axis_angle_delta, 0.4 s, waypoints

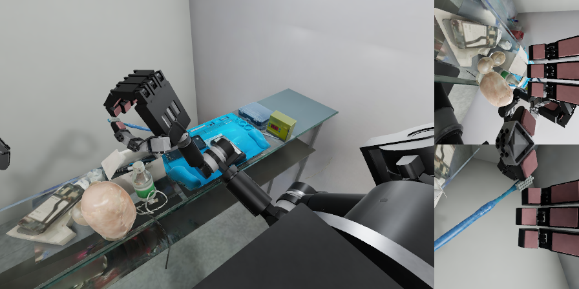R 600 -75 313, -7 95 31, 79 -14 60, 17, tips -20 93 159, -34 114 143, -41 127 114, -37 147 89. L 588 174 282, -59 -78 19, -74 62 26, 40, tips -21 -99 156, -32 -139 155, -37 -159 131, -36 -177 103. Base. Head -36 41. Camera 96 -37 595, 61 -44 -66, -58 -81 0

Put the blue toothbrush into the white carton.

right position: -0.1 4.4 -3.4; rotation: -0.45 0.23 0.87 25.9; gripper: 1.6; thumb: 0.0 0.0 0.0; middle: 0.0 0.0 0.0; ring: 0.0 0.1 0.0
left position: 0.0 0.0 0.0; gripper: 3.9; thumb: 0.1 0.0 0.0; index: 0.0 0.0 0.0; middle: 0.0 -0.1 0.1; ring: 0.0 0.0 0.0
base: 0.0 0.0 0.0
